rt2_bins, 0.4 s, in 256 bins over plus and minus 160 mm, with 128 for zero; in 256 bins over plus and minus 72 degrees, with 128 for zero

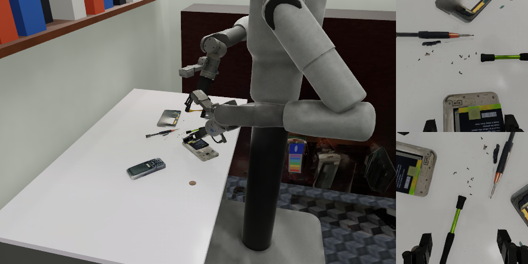R 279 -45 76, 21 42 -88, 90 -44 0, 70. L 247 83 38, 55 -53 -65, -68 -73 2, 72. Camera 4 1042 616, 21 -85 -49, -97 -24 1

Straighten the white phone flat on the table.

0 128 128 128 128 128 128 9 163 174 139 142 131 90 0
